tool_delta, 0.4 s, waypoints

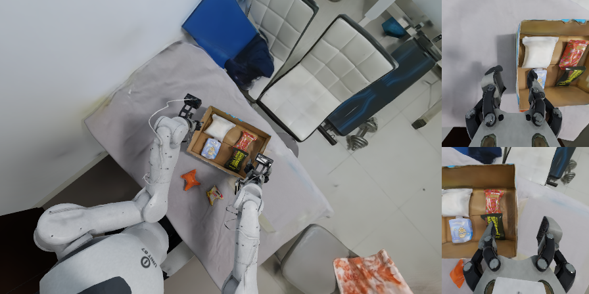R 168 983 -1, 31 74 59, 88 0 -47, 89. L -125 985 204, 27 91 33, 89 -10 -45, 47. Camera 1146, -1 100 8, 100 1 0

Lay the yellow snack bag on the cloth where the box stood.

R427453439520479459501 L535468496483513531501
